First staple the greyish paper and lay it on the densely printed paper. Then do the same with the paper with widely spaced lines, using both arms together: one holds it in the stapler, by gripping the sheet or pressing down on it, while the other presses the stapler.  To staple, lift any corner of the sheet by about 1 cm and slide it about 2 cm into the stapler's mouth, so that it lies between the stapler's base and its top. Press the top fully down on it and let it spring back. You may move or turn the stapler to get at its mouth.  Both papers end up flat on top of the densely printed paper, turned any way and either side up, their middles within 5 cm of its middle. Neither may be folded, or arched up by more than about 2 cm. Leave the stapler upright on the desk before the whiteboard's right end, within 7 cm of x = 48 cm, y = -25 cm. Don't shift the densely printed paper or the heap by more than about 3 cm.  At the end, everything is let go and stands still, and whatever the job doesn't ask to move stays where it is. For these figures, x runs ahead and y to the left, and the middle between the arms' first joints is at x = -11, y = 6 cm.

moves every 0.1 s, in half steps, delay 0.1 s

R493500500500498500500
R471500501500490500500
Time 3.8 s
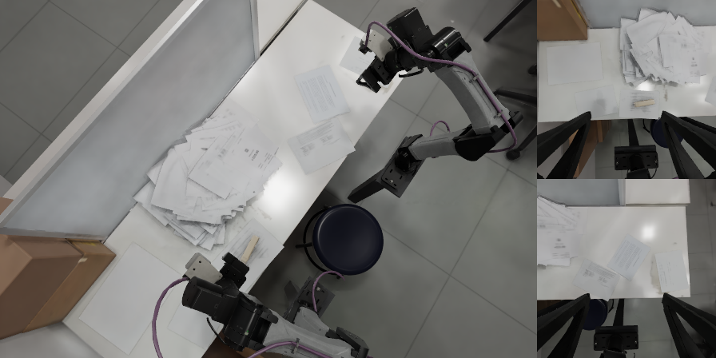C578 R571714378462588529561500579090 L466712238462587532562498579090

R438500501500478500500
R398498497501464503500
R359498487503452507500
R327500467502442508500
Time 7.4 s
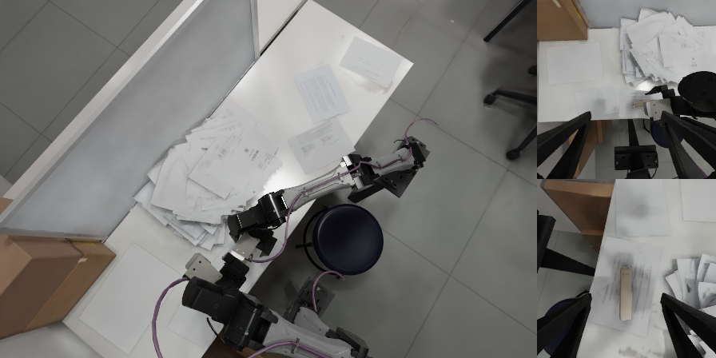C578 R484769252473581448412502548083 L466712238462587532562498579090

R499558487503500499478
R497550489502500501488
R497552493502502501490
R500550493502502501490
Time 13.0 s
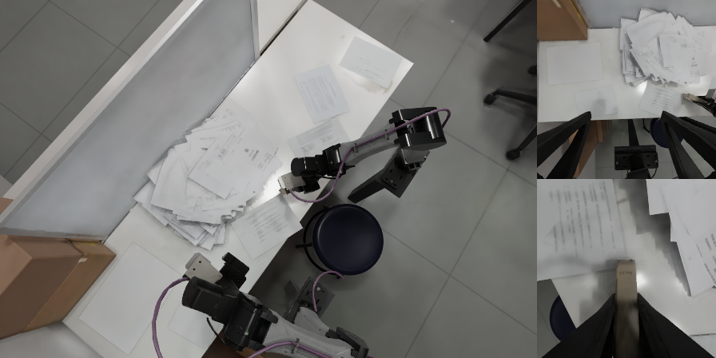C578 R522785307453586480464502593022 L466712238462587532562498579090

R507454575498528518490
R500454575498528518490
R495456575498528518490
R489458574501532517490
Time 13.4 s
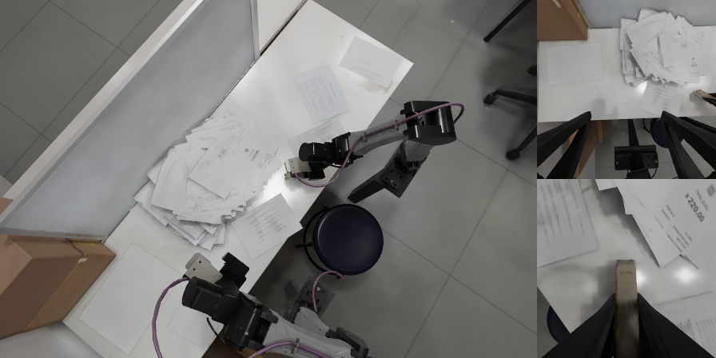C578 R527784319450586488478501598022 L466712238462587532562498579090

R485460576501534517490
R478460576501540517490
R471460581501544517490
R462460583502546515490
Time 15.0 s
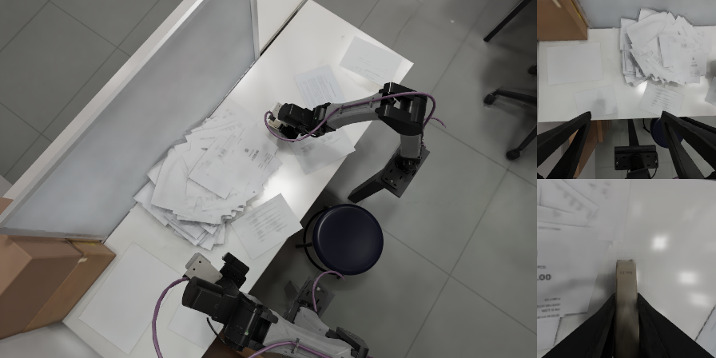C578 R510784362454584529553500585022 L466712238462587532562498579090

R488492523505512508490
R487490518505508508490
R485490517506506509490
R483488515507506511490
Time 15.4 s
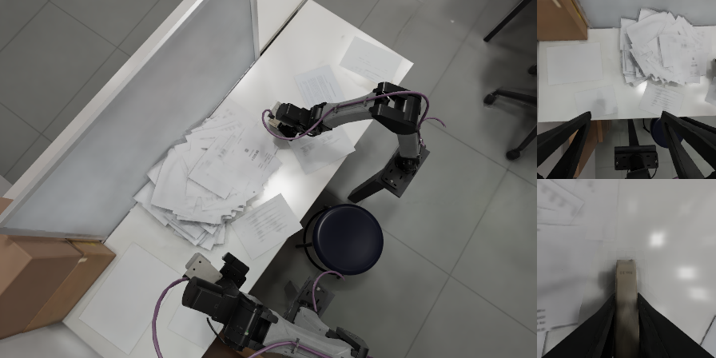C578 R511787364457585531557499582022 L466712238462587532562498579090

R483490515505506510490
R487494513506504509490
R493500512505504508490
R496502510504504505490
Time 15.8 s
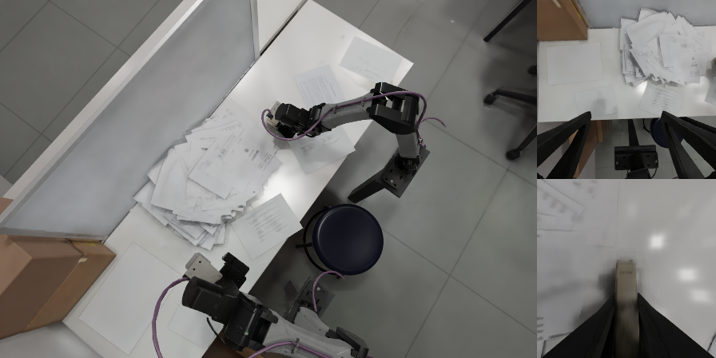C578 R509787365455583532557500582022 L466712238462587532562498579090

R499504509
R503502507
R506502506
R508502505
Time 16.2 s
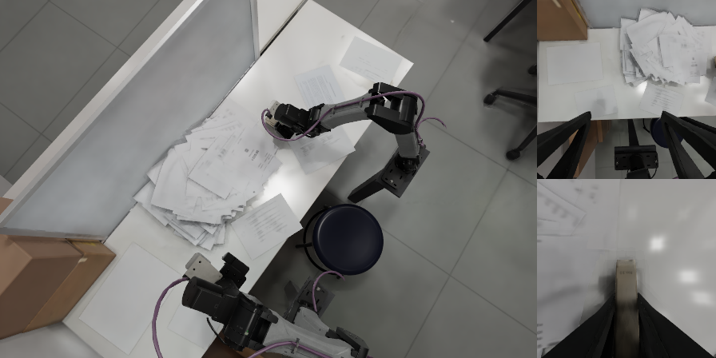C578 R507787365453582533558500582022 L466712238462587532562498579090

R508502505
R508502505501504498529
R508502505501504498529
R507500504501502498519
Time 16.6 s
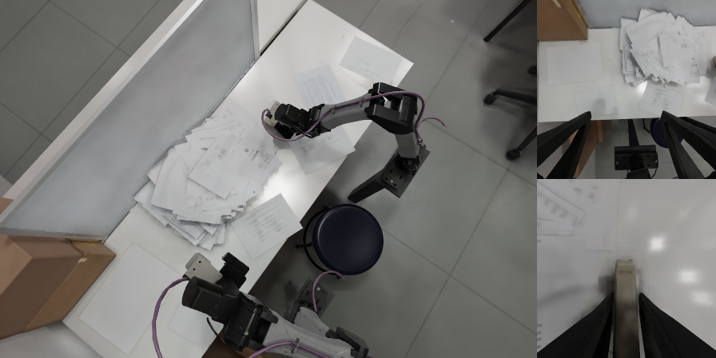C578 R508788365453582533558500581040 L466712238462587532562498579090

R503498502
R501494503
R499494502
R499494502
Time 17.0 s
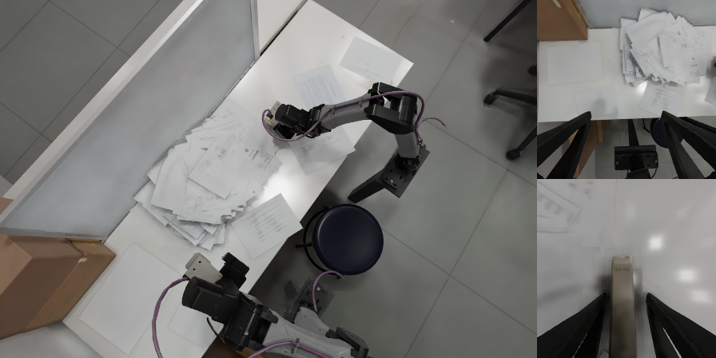C578 R509789366454582534559499581049 L466712238462587532562498579090

R499494502
R497494501
R498494499
R498494499
R498494499
R498494499
R498494499
R498494499
R498494499
R498494499
R498494499
R497494498
R498494499
R497494501
R498496499
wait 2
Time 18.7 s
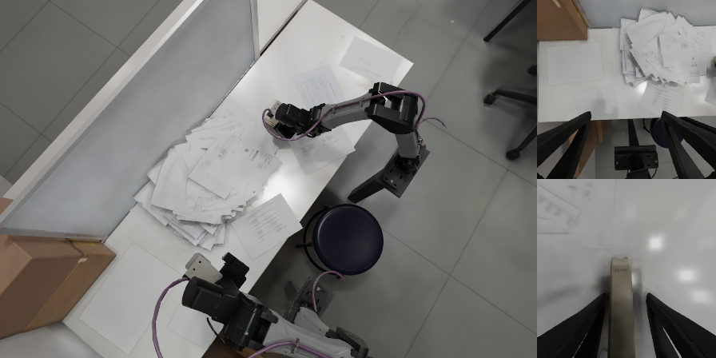C578 R509788366454582534559499581049 L466712238462587532562498579090

hold
R500492500 L505504508501500498500
R500482500 L508506517505500496500
R497456501 L517516537508500491491
R497434501 L526524556513500487491
R500422500 L533528572517498485486
R504418498 L534528578522496483490
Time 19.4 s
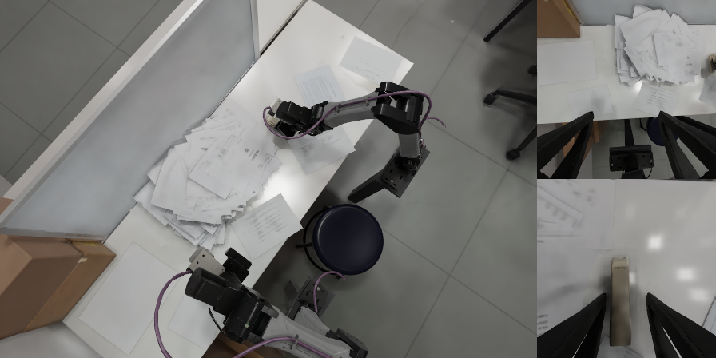C578 R510782366455582534559499581049 L468715243466588534563494578082

R516440493501484503500 L533526582525494483486
R525464490501470503500 L533526582525492483490
R537488486499456502495 L534522585525492483487
R544502483498448503495 L532522584525492483491
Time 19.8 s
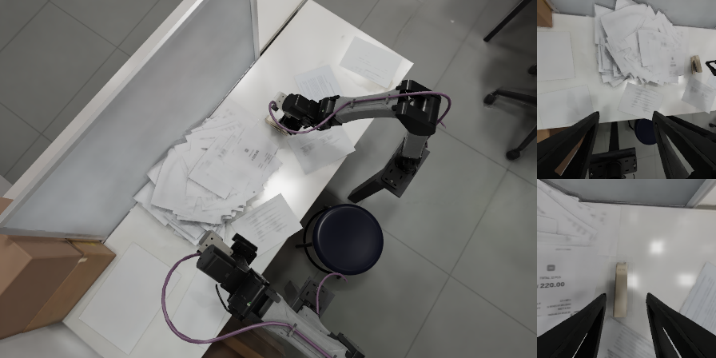C578 R512772365451580533555500583049 L474720253473588540562484577068

R538502477500442507495 L531522586526494481487
R532496475500440512500 L531526586526494481490
R527490472500438514500 L532526588524494480486
R525488471501436517500 L532526588524494480490
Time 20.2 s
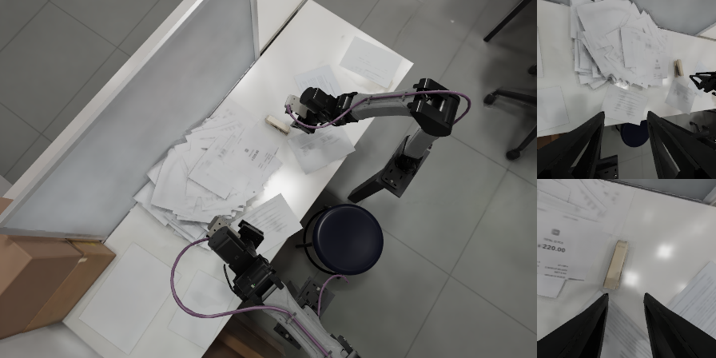C578 R523773364446582520536500593044 L480725265480585548559471575054

R529490469499436516494 L531524590526494481487
R533492466500436514494 L531524590526494481490
R530496467500434514494 L532522591527496479486
R532502464499434513500 L531520593527496479490
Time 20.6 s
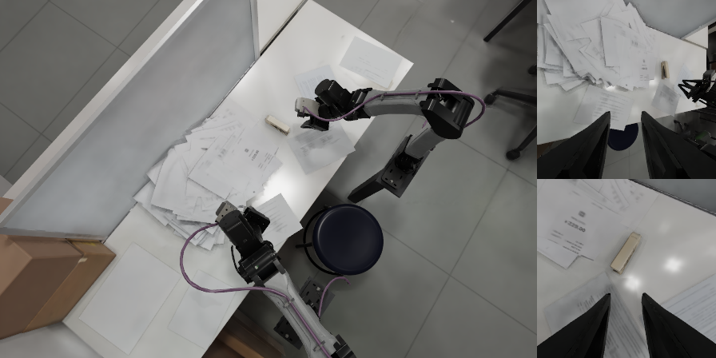C578 R531772362438578503507501600038 L486731279488581557554458572037

R526518467497434512500 L532520591527496479487
R520532465496434510500 L535522591526496481491
R509544468495438508500 L535520591526496481487
R504556467492442505500 L534518592526496481490
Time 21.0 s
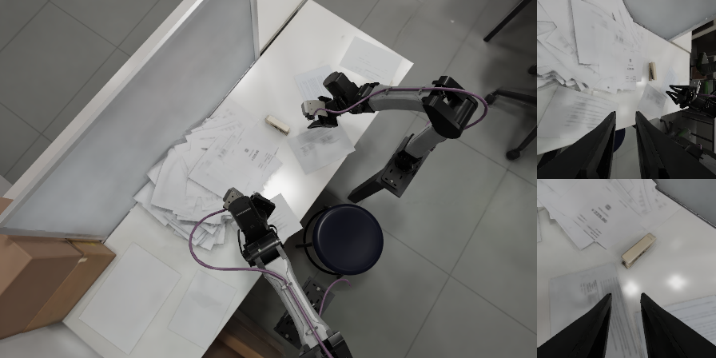C578 R535773361435575487480499598035 L492736291495576564549446568023

R497540475493454507500 L530516587526496481488
R492518483494466510500 L527512578525498483492
R490506486494476510500 L524508567521498485495
R490504489493484507500 L517500548518498490500
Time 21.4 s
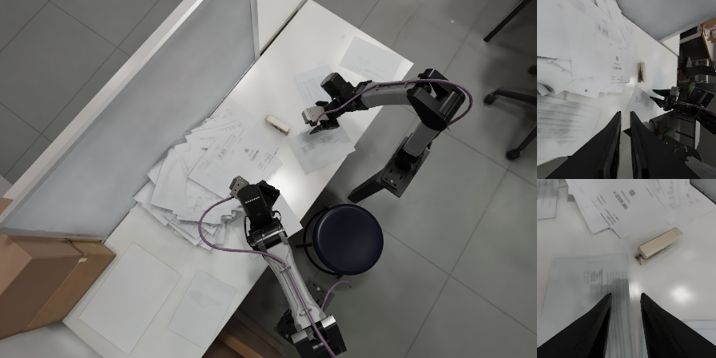C578 R537779359438574475461499592035 L496741302500571571543436564011

R493506489492488502500 L516498543514500492500
R495506490490492501500 L515502536513500491500
R494506491490494501500 L516506534510502492500
R496508491490496501500 L516508531509502494500
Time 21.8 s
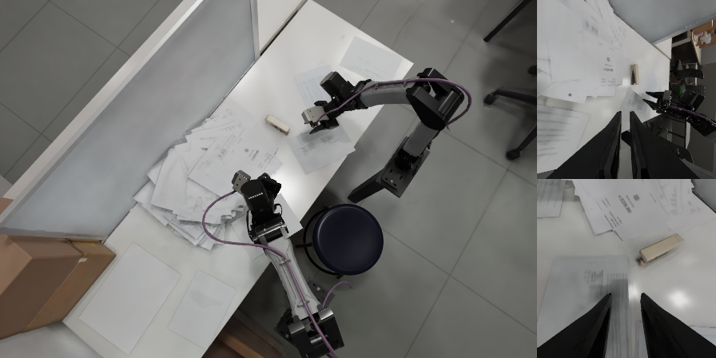C578 R536779358438573473457498590035 L498741308501566575540431561010

R498508492491496499500 L516506527509502494500
R499502494494498501500 L514506523508502495500
L513506520506502494490
L514508523506502494490
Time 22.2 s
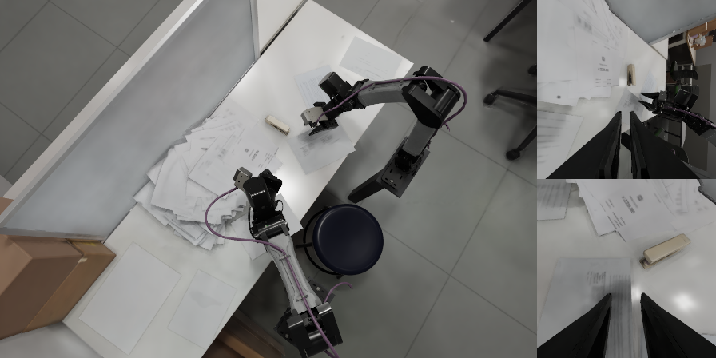C578 R536780357439573469456501590035 L499742310502564576538429559010

L513508520506502494500
L512506515505502496500
L511504509
L509502508
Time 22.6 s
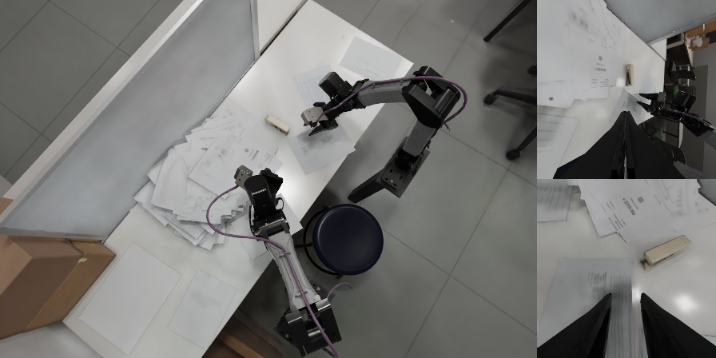C578 R536780357438572468455501589035 L500743312503563578537427558000

L509502508
L510504506
L508504505
L505504503
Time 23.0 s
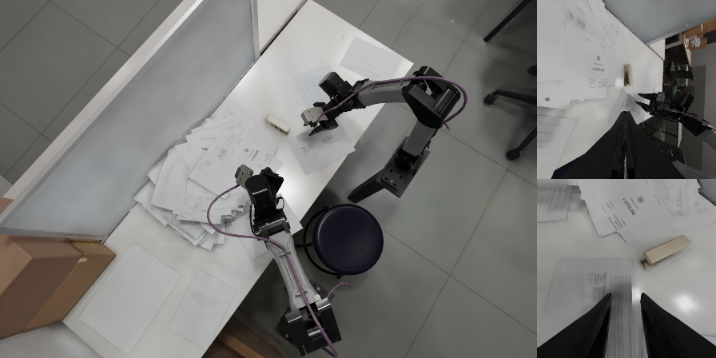C578 R536780357438572468455501589035 L500743313503562578537426557000

hold
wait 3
R504512505
R506522509
R509534513
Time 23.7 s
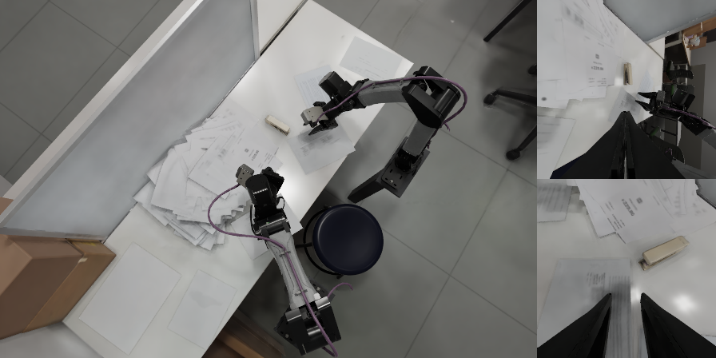C578 R535780357438572469456501590035 L501743313504562578537426557000

R511542509
R511540505
R507528500
R504522498
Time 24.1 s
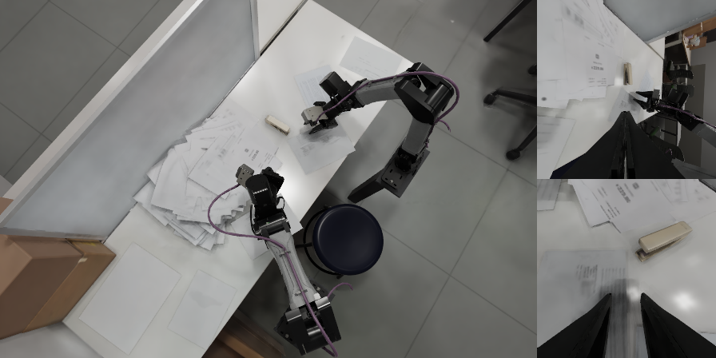C578 R537786360438572470457501590035 L501743313504562578537426557000

R503520495
R504518493
R510520492
R510520495
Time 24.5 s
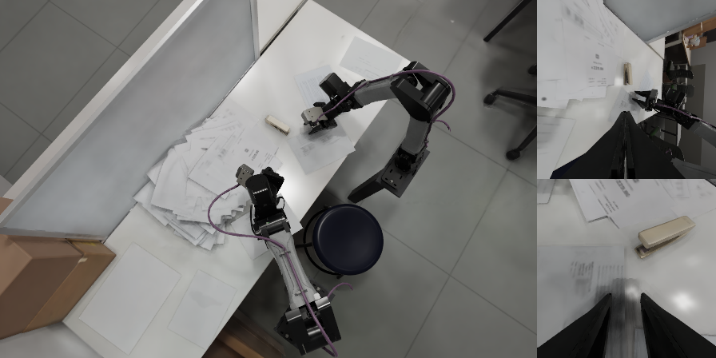C578 R536788361438572470457500590035 L501743313504562578537426557000

R510520495
R511518493497498498495
R511516490497498498495
R508512491
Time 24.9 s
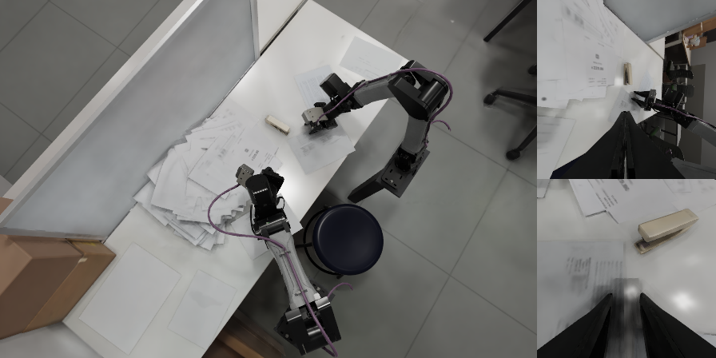C578 R537790362438572470457500590032 L501743313504562578537426557000

R508512491
R508510491
R508510491
R508510491497498498470
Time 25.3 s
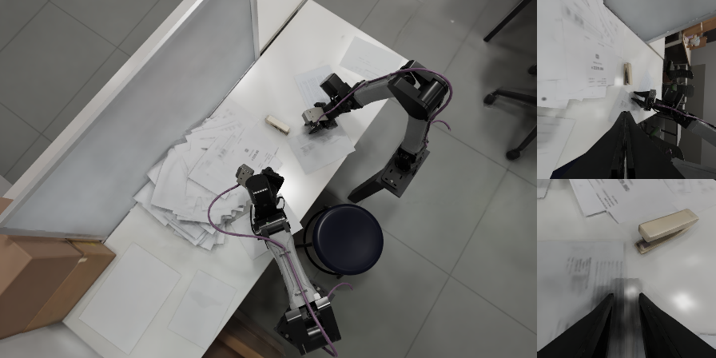C578 R537790362437572470457500590031 L501743313504562578537426557000

R510510492497498498470
R509510494499498497488
R509510494498498496493
R509510494498500496493
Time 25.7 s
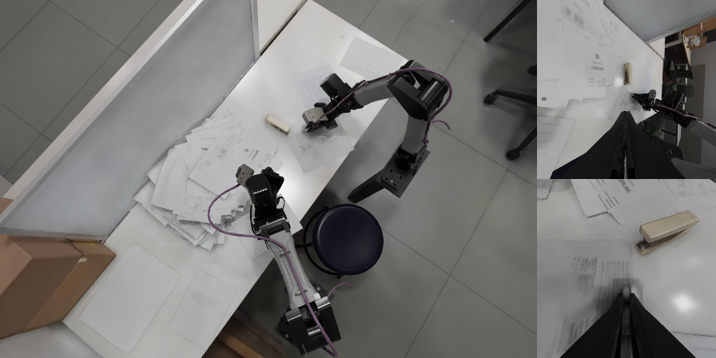C578 R537790361437571469456500590008 L501743313504562578537426557000

R509508494498500496493
R508508495
R508508495
R508508495
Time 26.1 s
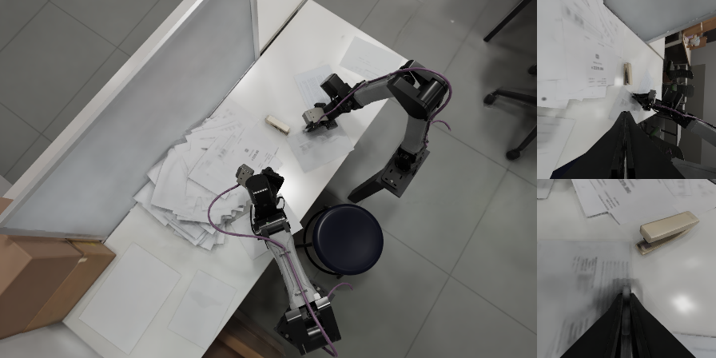C578 R537790361436571469456499590008 L501743313504562578537426557000

R508508495
R508508495
R508508495
R508508495
R507506497
R510500499 L502504508500502500500
R513494501 L504508517
R525488494498512496493 L509516539500508500500
R535482489499522497493 L515516559502512501500
R543478477500538496493 L518516577506514501500
R537476478503548499493 L520514581508516503500
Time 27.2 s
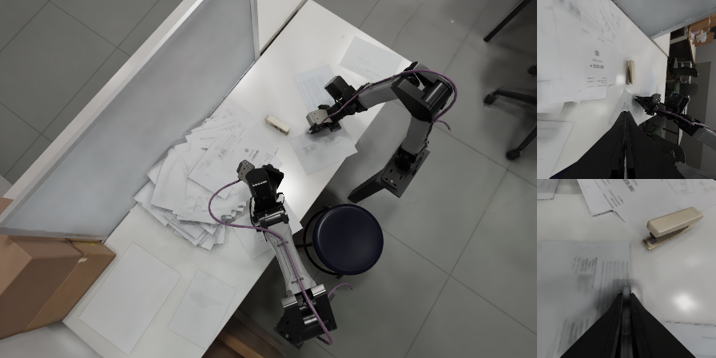C578 R542790358436571471459501591008 L502748318507565576537428558000

R507474500505544503493 L521514584508518503500
R482472517507536507493 L520512585510518504500
R464472534509524508493 L520510581510516504500
R464472534511516509493 L520510569508516503500
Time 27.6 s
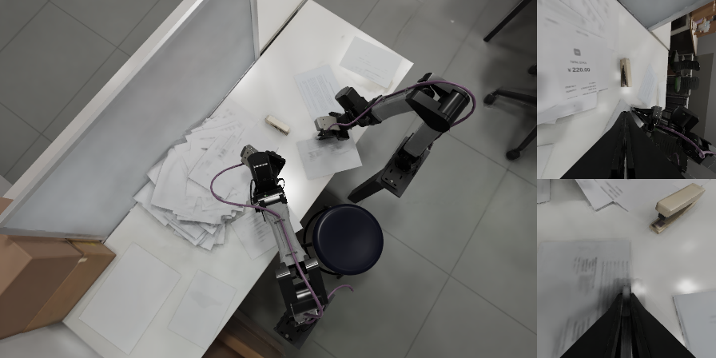C578 R548790353435573480475505597008 L504754331513565575541428556000

R463472536511512509493 L518506558508514503500
R466472535512510510493 L512498538508510503500
R466472535512508510493 L510498532506508501500
R466472535514508511493 L510498530506508501500
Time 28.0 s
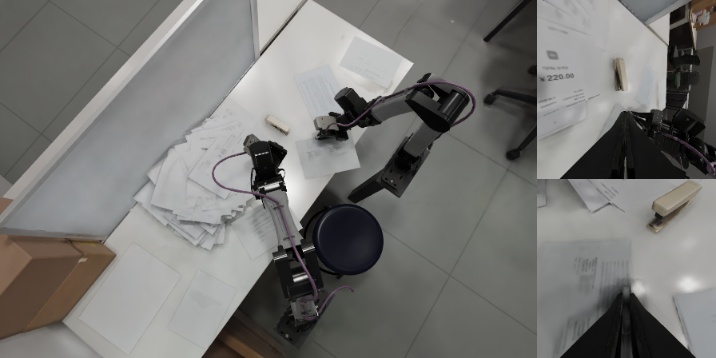C578 R547790353435573481478506597008 L506757338516564575543427553000

R466472535514508511493 L512500534506508501500
R466472535514508511493 L512504529503508502500
R467472534514506511493 L512502526503508502500
R471474531512506510493 L509500522503508502500
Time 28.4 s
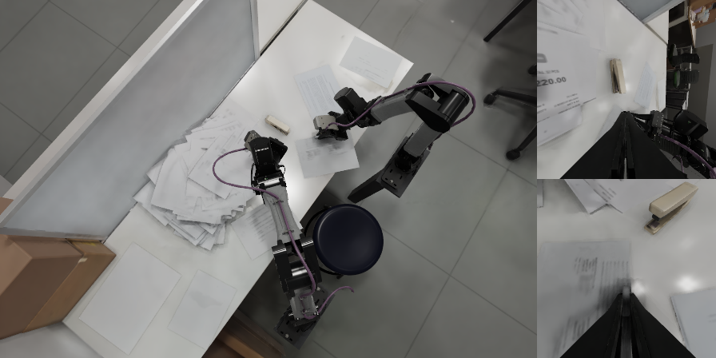C578 R547789354435574482479506598008 L507758341518564575544427552000

R477476518508502510493 L510500518503508502500
R484480507504498509493 L510504518502508501500
R488484500500496507493 L511506516502506501500
R490486496499496506493 L510504511
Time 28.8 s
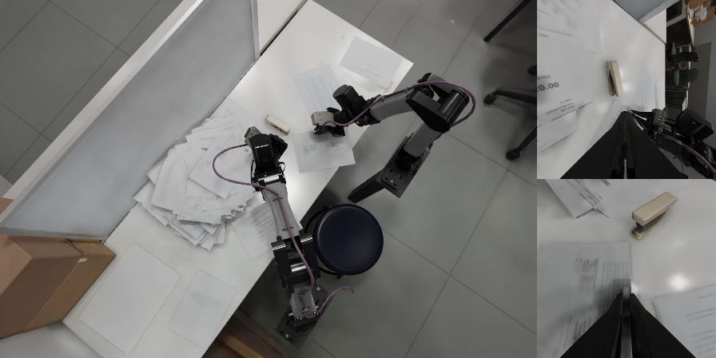C578 R544788359433574489483499599008 L507758344518563576546426550000

R493488496500496504493 L508504505
R495490492 L507500504
R497492493 L507500504
R499496494 L507500504
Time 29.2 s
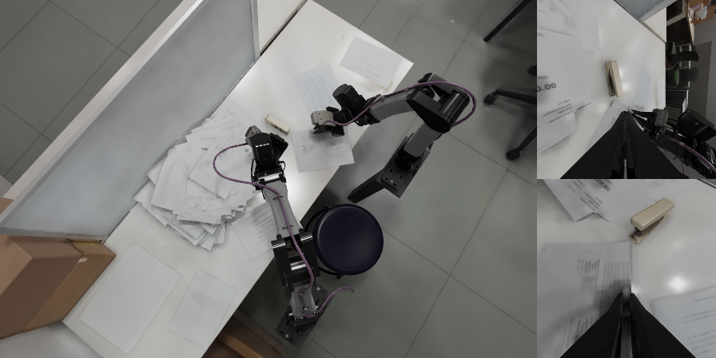C578 R543787359432572489483498598008 L508758345519563576546426550000

R500498496 L507500504
L505500503
hold
hold
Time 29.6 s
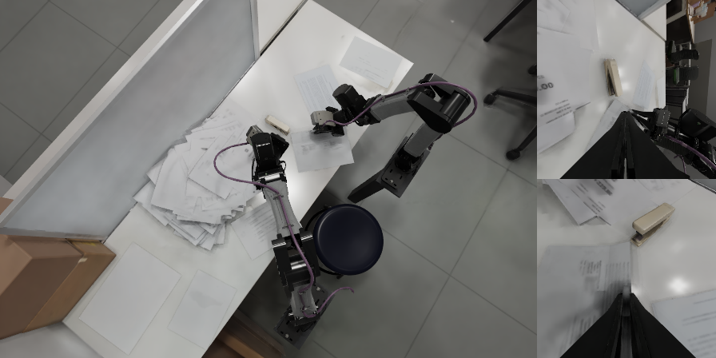C578 R543786358431572488482499598008 L509759345520563575547426549000

R503504499
R503502499
hold
hold
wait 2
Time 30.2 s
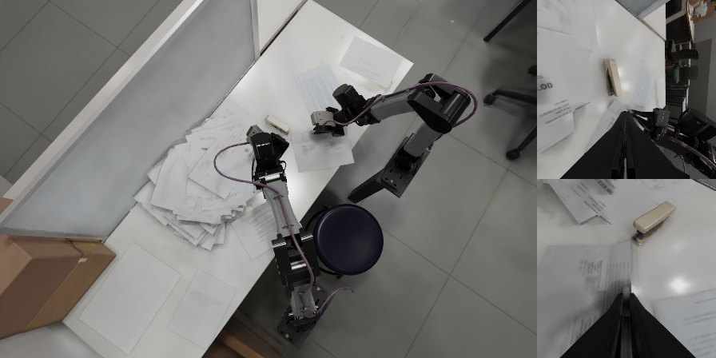C578 R543786358432572488482499598008 L509758345520563575547426549000

hold
R498500503
R494502506
R492502509 L502504508
R491504511 L504510512
R492508509 L514524527
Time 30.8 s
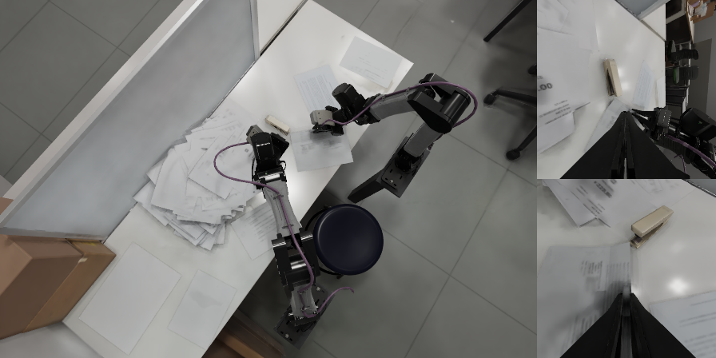C578 R542785359431571488482498598008 L509758345520563575547426549000

R493514507 L520536539
R494516506496502495493 L524544548
R494518506496502495493 L525546551
R495516504496502495493 L519542549
